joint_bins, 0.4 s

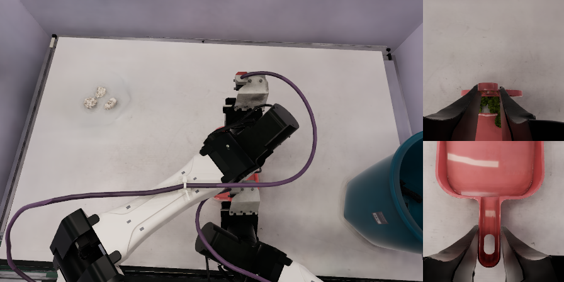R joints 65 87 46 -23 38 53, 204 -59 56, 70 5 -72, 6 -100 0, 25. L joints -52 124 110 -33 -43 -37, 423 -55 165, 84 4 -54, 6 -100 1, 21. Camera 147 2 763, 34 1 -94, 4 -100 1

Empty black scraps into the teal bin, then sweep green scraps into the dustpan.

128 128 128 128 128 128 0 122 127 139 94 138 110 0
